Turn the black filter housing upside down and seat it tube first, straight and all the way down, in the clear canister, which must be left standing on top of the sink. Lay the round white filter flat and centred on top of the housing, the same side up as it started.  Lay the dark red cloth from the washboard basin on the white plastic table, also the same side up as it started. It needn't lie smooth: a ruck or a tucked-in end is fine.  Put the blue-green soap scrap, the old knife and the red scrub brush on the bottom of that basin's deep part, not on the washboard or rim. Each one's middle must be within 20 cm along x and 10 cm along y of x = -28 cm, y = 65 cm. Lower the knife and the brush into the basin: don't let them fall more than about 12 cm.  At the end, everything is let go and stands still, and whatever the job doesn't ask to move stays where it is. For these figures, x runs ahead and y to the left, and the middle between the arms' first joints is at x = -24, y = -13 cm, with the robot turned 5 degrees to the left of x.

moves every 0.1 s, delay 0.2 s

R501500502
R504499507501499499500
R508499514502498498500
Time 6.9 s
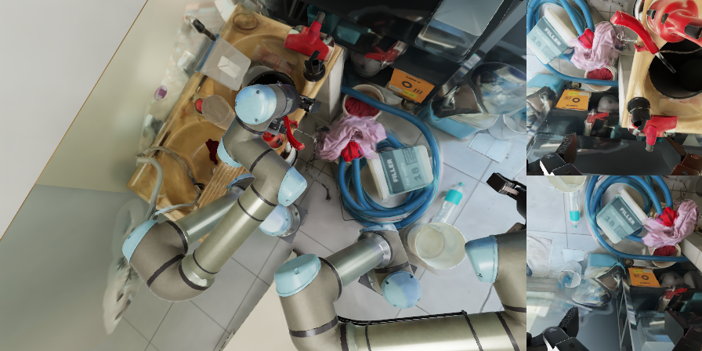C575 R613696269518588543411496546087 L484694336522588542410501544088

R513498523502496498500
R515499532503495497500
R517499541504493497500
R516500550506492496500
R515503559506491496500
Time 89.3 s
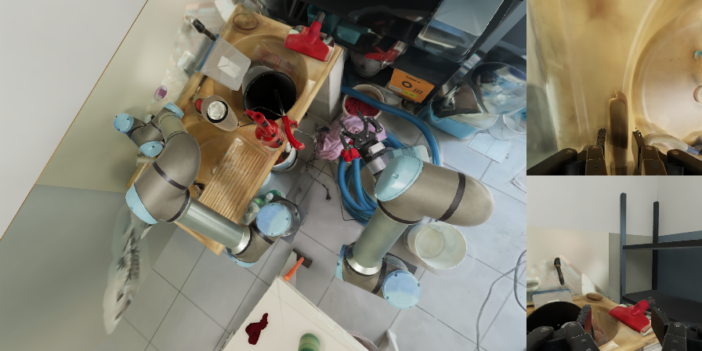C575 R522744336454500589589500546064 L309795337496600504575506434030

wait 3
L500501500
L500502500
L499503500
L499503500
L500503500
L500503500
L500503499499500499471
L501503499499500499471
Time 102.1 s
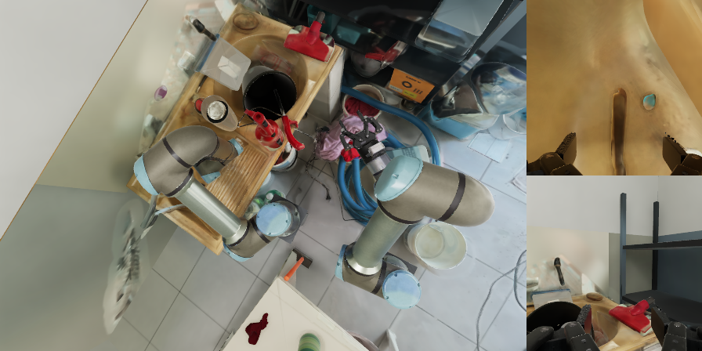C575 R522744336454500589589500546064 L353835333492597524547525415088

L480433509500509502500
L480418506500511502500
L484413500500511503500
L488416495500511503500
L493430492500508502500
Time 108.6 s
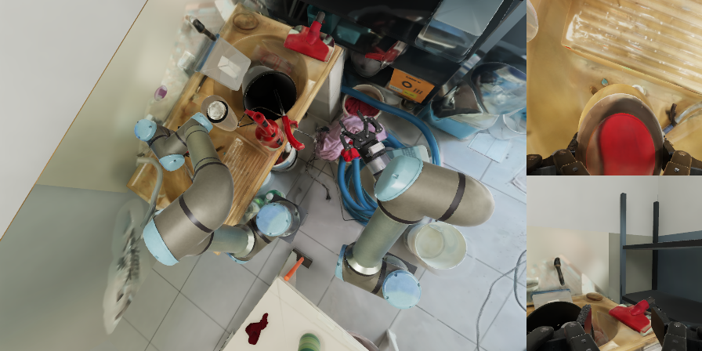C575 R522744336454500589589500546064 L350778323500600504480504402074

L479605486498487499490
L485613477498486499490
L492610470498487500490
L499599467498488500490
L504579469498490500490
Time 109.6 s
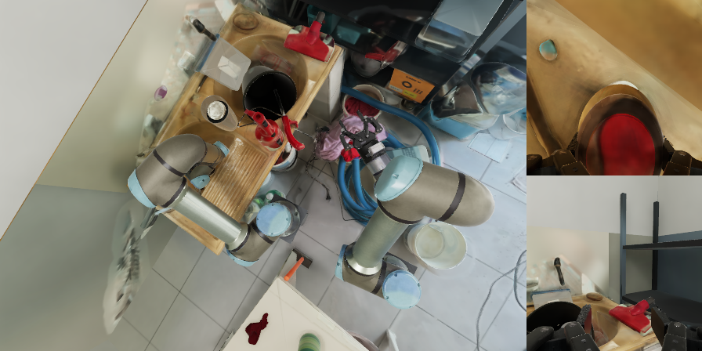C575 R522744336454500589589500546064 L343846308500600500509500400074

hold
L500500499500500501515
L500500499500500501515
L500500499500500500515
L500500500500500500510
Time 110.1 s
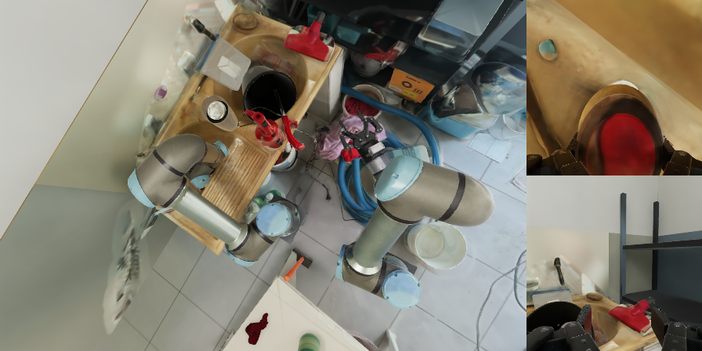C575 R522744336454500589589500546064 L343846308500600500509500400076

hold
hold
hold
hold
hold
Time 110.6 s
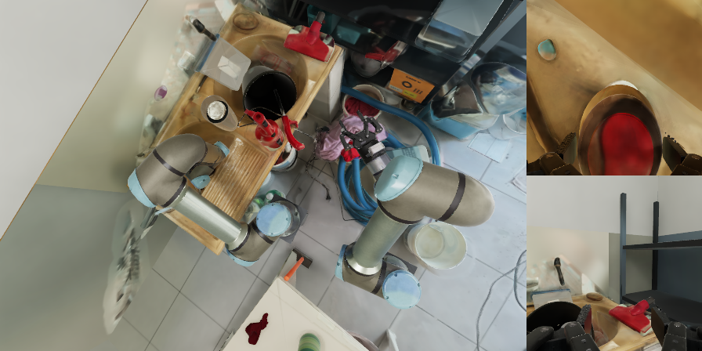C575 R522744336454500589589500546064 L343846308500600500509500400088

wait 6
L499491502
L497467506
L496435510
L498410509
L503404505
L507415500
L507442498
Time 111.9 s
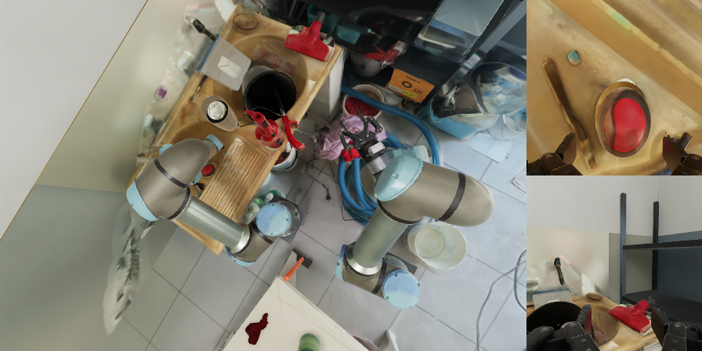C575 R522744336454500589589500546064 L342823311500600499509499400088

L504472498
L501493499
hold
hold
hold
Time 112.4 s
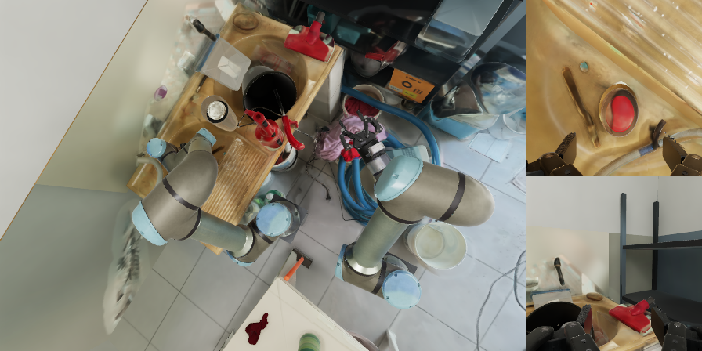C575 R522744336454500589589500546064 L344804310500600500509500400088

hold
hold
hold
hold
hold
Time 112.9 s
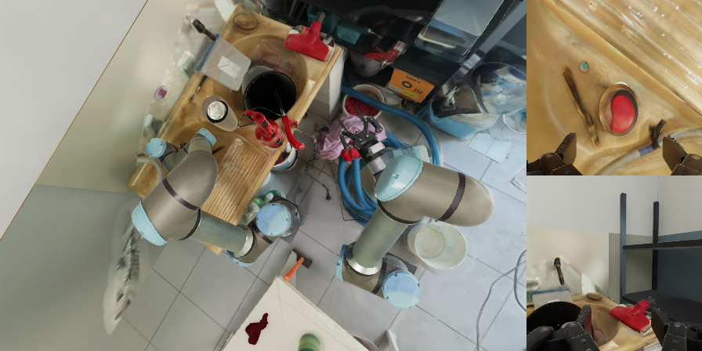C575 R522744336454500589589500546064 L344804310500600500509500400088

hold
hold
hold
hold
hold
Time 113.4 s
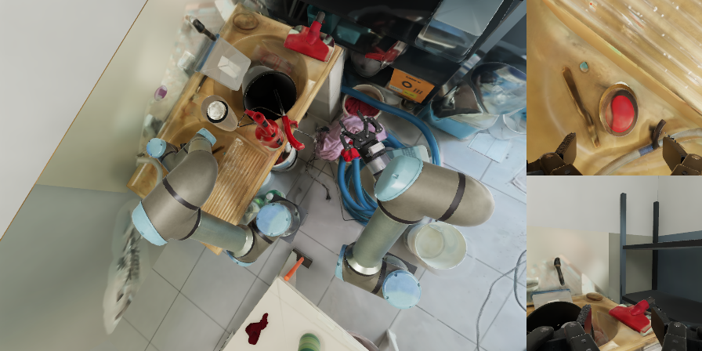C575 R522744336454500589589500546064 L344804310500600500509500400088

done
